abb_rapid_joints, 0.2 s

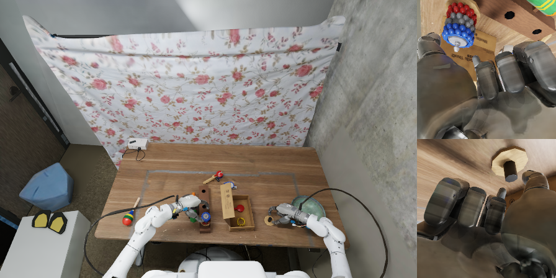R joints -68 -50 9 -76 -22 53 28, 420 -319 49, -7 41 -91, -98 -18 0, 35, tips -60 -140 235, -56 -183 235, -29 -144 135, -8 -146 131, 11 -151 124. L joints 69 50 3 -125 18 -12 -36, 393 84 165, -16 -39 -91, 94 -34 -2, 64, tips -75 130 225, -76 205 225, -32 151 125, -12 153 123, 9 160 116. Camera -103 62 1332, 67 0 -75, 0 -100 0
T_ROB_R: MoveAbsJ [-67.7,-50.1,8.8,-75.5,-22.4,53.3,28.1], vmax, fine, tool0;
T_ROB_R: g_MoveTo 35.5;
T_ROB_R: Set_thumb [-59.6,-139.6,234.9];
T_ROB_R: Set_index [-55.8,-183.1,235.0];
T_ROB_R: Set_middle [-29.0,-143.6,134.6];
T_ROB_R: Set_ring [-7.7,-146.1,130.7];
T_ROB_R: Set_little [11.2,-151.4,124.0];
T_ROB_L: MoveAbsJ [68.9,50.5,3.1,-124.6,18.2,-12.4,-35.9], vmax, fine, tool0;
T_ROB_L: g_MoveTo 63.9;
T_ROB_L: Set_thumb [-75.4,129.9,224.6];
T_ROB_L: Set_index [-76.4,205.1,224.8];
T_ROB_L: Set_middle [-31.8,150.9,125.4];
T_ROB_L: Set_ring [-11.9,153.3,122.9];
T_ROB_L: Set_little [8.8,160.2,115.9];

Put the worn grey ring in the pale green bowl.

T_ROB_R: MoveAbsJ [-68.5,-51.1,9.6,-76.8,-20.8,52.7,29.2], vmax, fine, tool0;
T_ROB_R: g_MoveTo 37.9;
T_ROB_R: Set_middle [-29.0,-143.7,134.5];
T_ROB_L: MoveAbsJ [69.2,50.0,4.1,-124.1,19.3,-12.7,-35.0], vmax, fine, tool0;
T_ROB_L: g_MoveTo 66.8;
T_ROB_L: Set_thumb [-75.4,130.0,224.6];
T_ROB_L: Set_index [-76.3,204.8,224.8];
